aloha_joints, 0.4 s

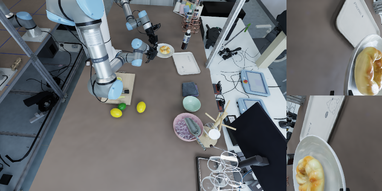R joints 23 -64 94 -40 82 121, 469 -47 124, 51 49 -71, -51 -49 -71, 6. L joints -25 -114 -95 -144 -85 -120, 468 87 121, 49 -51 -71, 49 -51 70, 23. Camera 428 -1129 1017, -3 57 -82, 100 8 1
[-0.443, -1.991, -1.656, -2.512, -1.485, -2.087, 0.27, 0.409, -1.117, 1.643, -0.701, 1.425, 2.119, 0.07]

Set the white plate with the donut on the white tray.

[-0.442, -1.956, -1.712, -2.492, -1.483, -2.087, 0.36, 0.407, -1.117, 1.644, -0.703, 1.424, 2.120, 0.00]
